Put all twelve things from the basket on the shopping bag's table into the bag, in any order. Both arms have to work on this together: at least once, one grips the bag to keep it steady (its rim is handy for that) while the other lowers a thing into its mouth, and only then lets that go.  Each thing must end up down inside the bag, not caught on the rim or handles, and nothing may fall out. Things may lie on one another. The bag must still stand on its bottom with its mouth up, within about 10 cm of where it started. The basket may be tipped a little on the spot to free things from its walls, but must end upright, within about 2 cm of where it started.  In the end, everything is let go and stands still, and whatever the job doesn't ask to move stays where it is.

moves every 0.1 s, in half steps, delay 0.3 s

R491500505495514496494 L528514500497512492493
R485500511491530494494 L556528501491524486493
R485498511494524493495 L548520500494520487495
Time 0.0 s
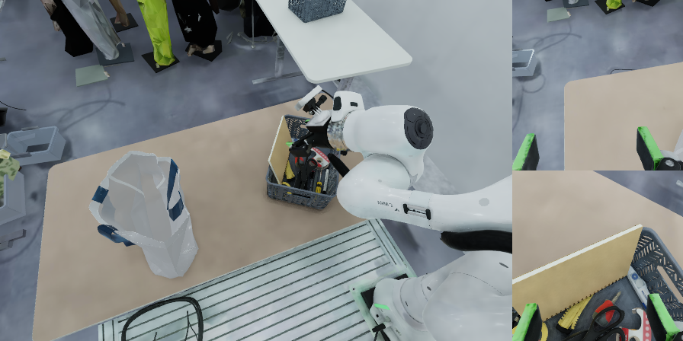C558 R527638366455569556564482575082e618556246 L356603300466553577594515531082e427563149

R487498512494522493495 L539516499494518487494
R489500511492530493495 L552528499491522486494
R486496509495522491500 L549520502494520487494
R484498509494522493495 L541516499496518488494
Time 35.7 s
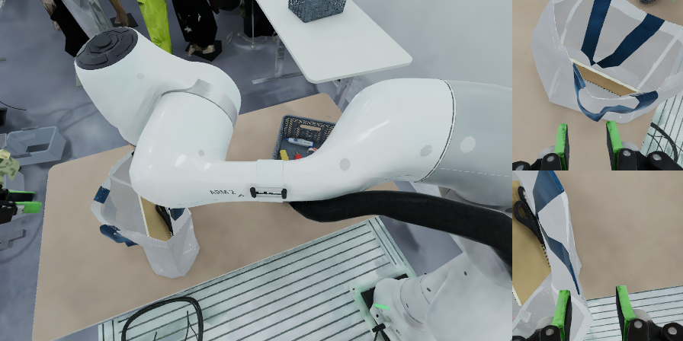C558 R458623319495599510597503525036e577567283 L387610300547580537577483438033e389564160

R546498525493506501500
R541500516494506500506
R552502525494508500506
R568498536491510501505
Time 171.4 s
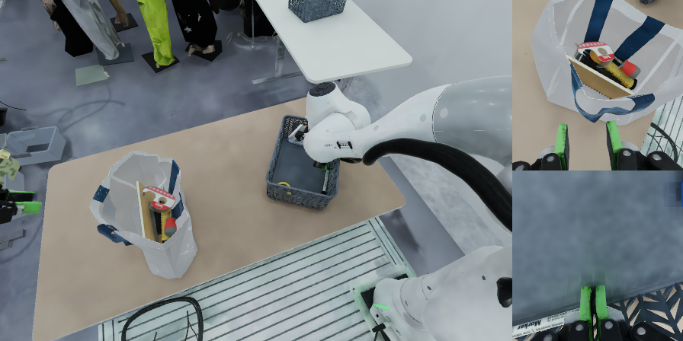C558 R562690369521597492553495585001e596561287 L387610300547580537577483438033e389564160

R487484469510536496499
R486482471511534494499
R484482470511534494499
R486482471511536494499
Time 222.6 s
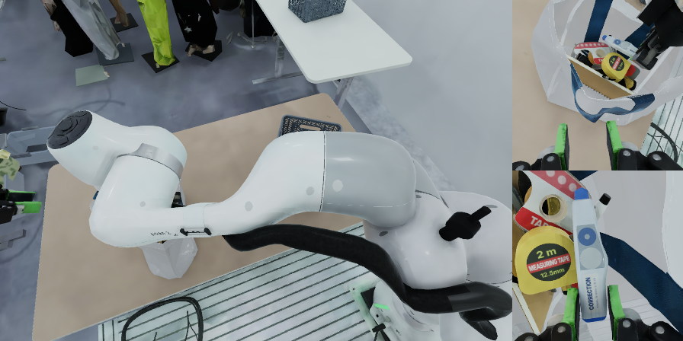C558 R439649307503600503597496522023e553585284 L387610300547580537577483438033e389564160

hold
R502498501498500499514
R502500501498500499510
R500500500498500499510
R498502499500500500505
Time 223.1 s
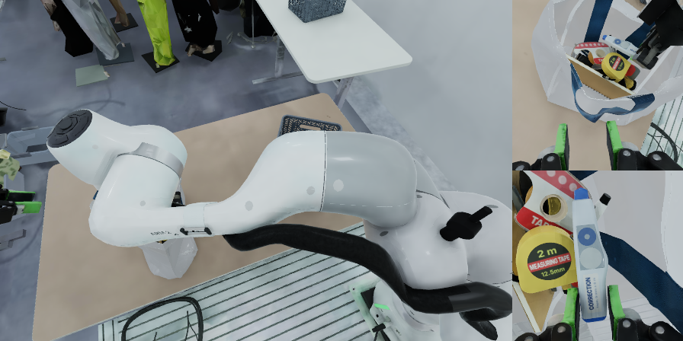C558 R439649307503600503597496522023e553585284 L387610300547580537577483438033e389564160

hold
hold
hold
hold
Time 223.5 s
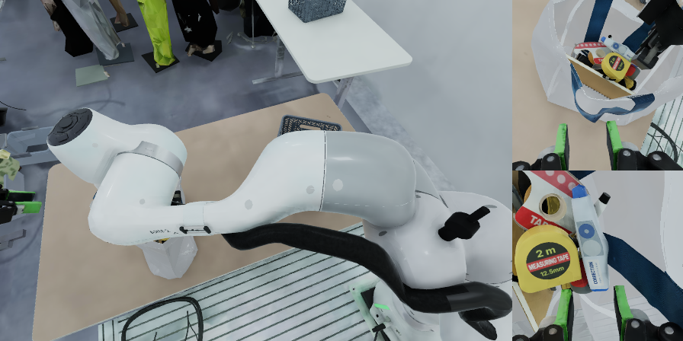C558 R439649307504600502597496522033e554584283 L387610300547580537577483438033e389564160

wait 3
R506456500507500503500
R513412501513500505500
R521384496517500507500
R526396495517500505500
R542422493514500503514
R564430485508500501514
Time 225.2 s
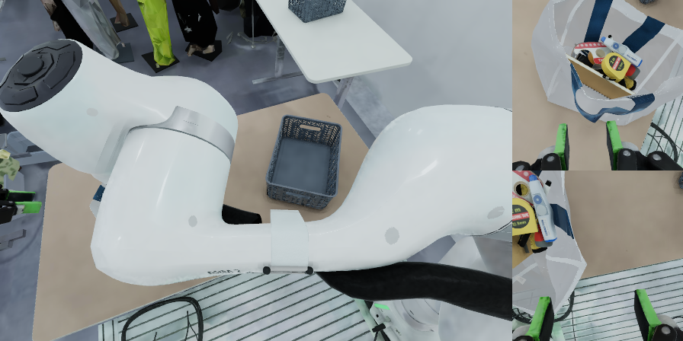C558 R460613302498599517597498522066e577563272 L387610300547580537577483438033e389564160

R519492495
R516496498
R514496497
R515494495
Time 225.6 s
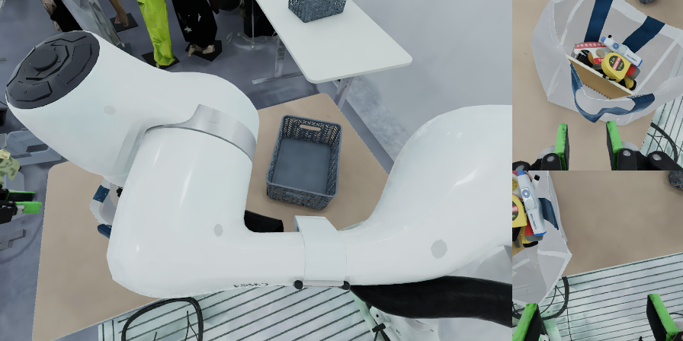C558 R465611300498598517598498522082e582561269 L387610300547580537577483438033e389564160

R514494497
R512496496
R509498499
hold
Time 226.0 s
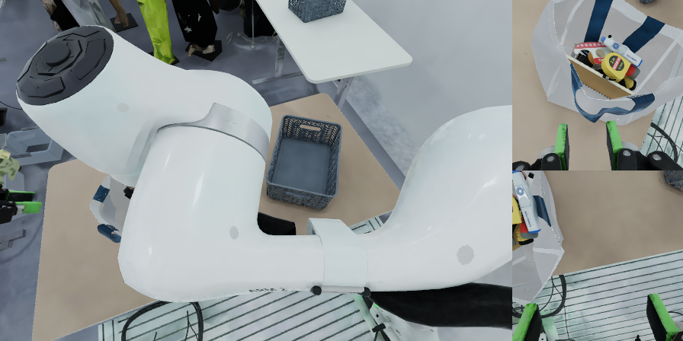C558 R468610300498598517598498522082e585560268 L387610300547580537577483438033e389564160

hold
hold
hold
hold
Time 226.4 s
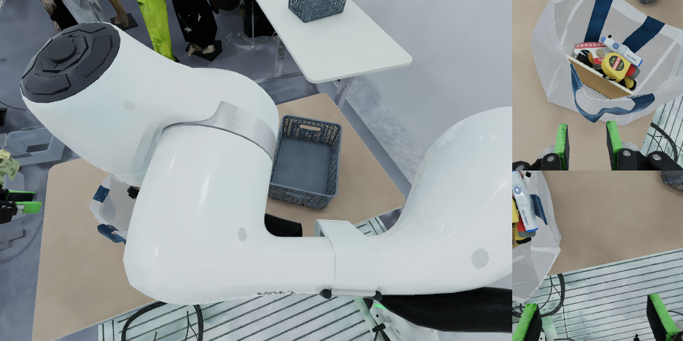C558 R469609300498598517598498522082e586559267 L387610300547580537577483438033e389564160

hold
hold
hold
hold
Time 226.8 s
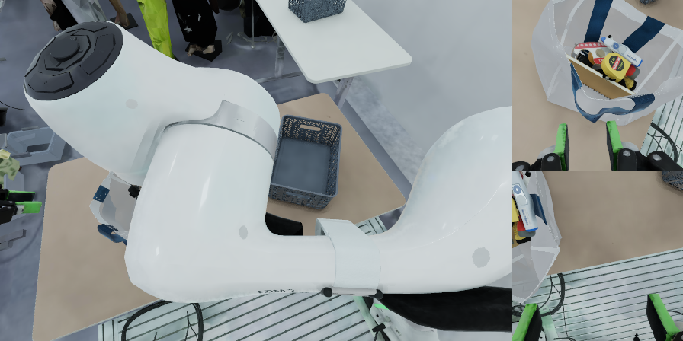C558 R469609300498599517597499522082e586559267 L387610300547580537577483438033e389564160

hold
hold
hold
hold
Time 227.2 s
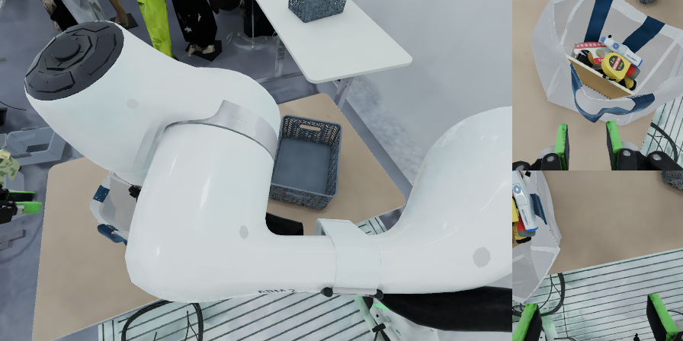C558 R469609300498599517597499522082e586559267 L387610300547580537577483438033e389564160

hold
hold
hold
hold
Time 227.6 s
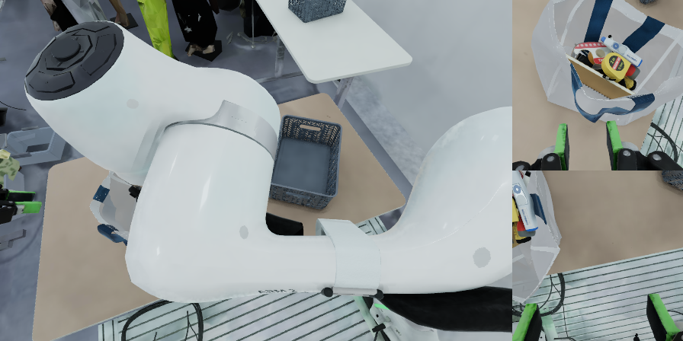C558 R469609300498599517597499522082e586559267 L387610300547580537577483438033e389564160

hold
hold
hold
hold
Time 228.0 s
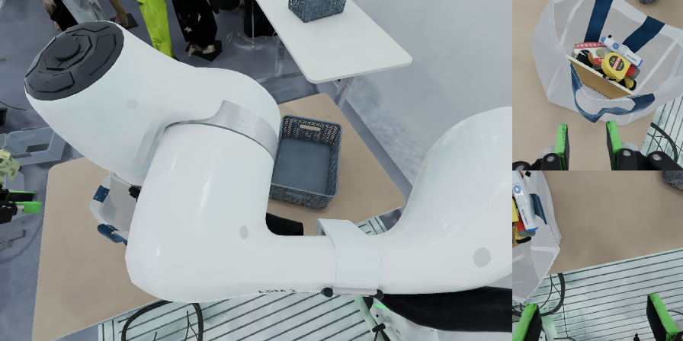C558 R469609300498599517597499522082e586559267 L387610300547580537577483438033e389564160

done
